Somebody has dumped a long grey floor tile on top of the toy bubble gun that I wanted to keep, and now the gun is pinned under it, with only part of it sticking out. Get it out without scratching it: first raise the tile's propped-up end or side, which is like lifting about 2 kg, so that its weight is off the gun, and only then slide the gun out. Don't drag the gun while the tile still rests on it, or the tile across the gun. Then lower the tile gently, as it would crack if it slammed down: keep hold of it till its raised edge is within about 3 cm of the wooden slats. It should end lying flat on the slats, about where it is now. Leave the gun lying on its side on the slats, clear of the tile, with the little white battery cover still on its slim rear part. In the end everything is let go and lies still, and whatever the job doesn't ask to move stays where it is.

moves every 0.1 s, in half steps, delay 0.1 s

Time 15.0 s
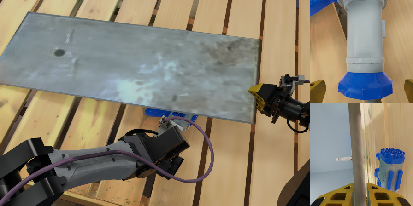C561 R587677363423525559523597489012 L525707324525586543584502446087

R493490495504496509500 L505522503501502496464
R491488496504496509500 L505504503501502496480
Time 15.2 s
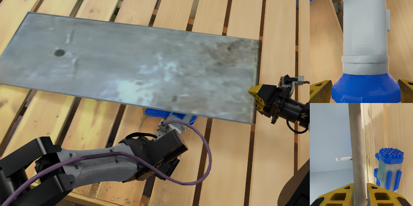C561 R587678363423525559523597489012 L525709323526587543584502445060

R493486495504496509500 L501502504504502497492
R491488496504496509500 L501502504504502497492
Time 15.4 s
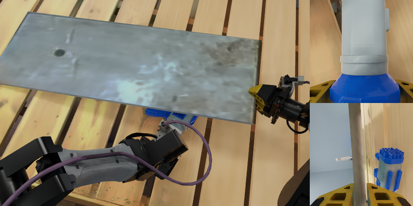C561 R587678363423525559523597489012 L526709323526587543584502445060

R491486496504496509500 L501502504504502497492
R491488496504496509500 L498500498502506498490
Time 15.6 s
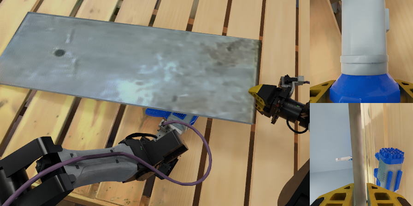C561 R587678363423525559523597489012 L526709324527586543583502445060

R493486495504496509500 L495498493502510498490
R493484495504496509500 L486496482502518498490
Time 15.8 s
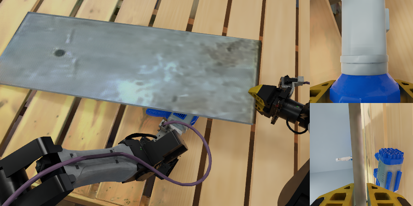C561 R587678363423525559523597489012 L526709324528586543583502444060

R493482495504496509500 L479494474500524500490
R493482495504496509500 L469492465498532500490
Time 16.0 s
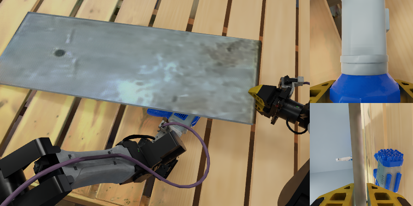C561 R587678363423525559523597489012 L525710321532585542579501438060

R493482493504496509500 L462490462496538503490
R493482493503496507500 L454488462498542502490
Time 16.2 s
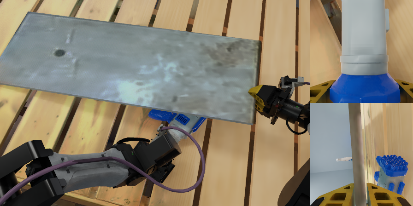C561 R587679363423524560522597489012 L523709318536585538572500431060

R493480493503494507500 L447488465501544504490
R493480493503494507500 L441490467501546504490
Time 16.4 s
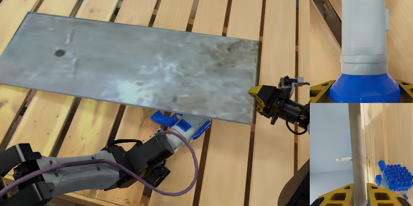C561 R587679363423524560522597489012 L518709316539586533565500424060

R493480493503494507500 L444488464500550502490
R493478495505494507500 L448488461500554500490
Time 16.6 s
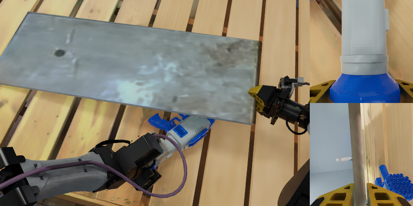C561 R587679363423525559522597489012 L515709314541586530559500419060

R493480495505496507500 L447486459502556500490
R493482497505496507500 L449486459502558498490
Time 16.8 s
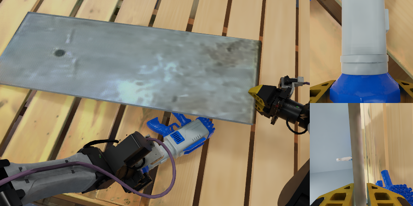C561 R587678363423525559522597489012 L510709312543586525549501413060

R493484497505496507500 L453486456500560498490
R493484495503496507500 L455488458499560496490
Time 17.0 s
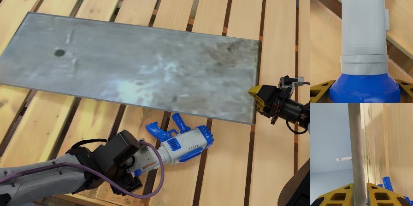C561 R587678363423525559522597489012 L505709310546587520538501408060

R493484495503496507500 L457488457499560496490
R495484495503496507500 L472488463499546494490
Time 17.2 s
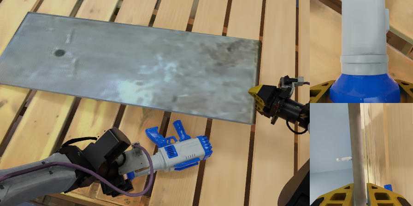C561 R587678363423525559522597489012 L501709308548587513524501403060

R495484497505496507500 L474488462499542494490
R495484497505496507500 L477488464497540494490
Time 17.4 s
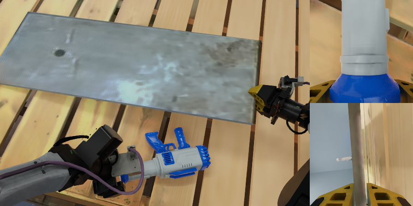C561 R587678363423525559522597489012 L499709306548587509516501401060

R493484497505496507500 L478488470497534494490
R493484495505496507500 L480490471497530493490
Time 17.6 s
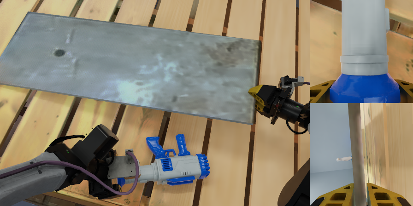C561 R587678363423525559522597489012 L497709306549587506511501401060

R493484495503496507500 L484492470497528493490
R493484495503496507500 L484492470495526493490
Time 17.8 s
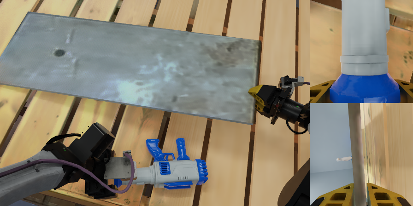C561 R587678363423525559522597488012 L495709305549587504503502400060

R493484495503496507500 L486492472493522495490
R493484495503496507500 L485494472493520495490
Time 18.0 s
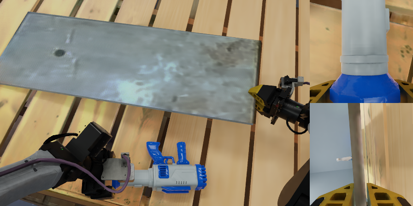C561 R587678363423525559522597488012 L494709305550587502499503400060

R495484495505496507500 L482494471491518496490
R495484495503496507500 L485494472491516496490
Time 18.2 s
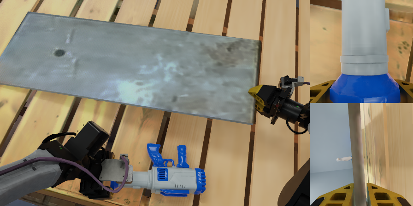C561 R587678363423525559522597488012 L494709304550586501496503400060

R493484495503496507500 L489498474491510496490
R493484495503496507500 L493500475491508496490
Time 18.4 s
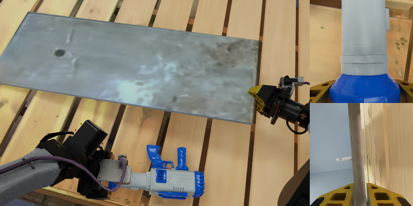C561 R587678363423525559522597488012 L493709304550586499493503400060

R493484497505496507500 L495500474489504496490
R495484497505496507500 L495500474489504498490
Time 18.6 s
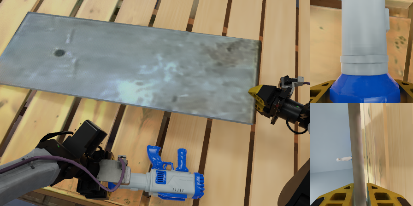C561 R587678363423525559522597488012 L493709304551586499492504400060

R495484497505496507500 L495500474489502498490
R493486495503496507500 L495500474489502498490
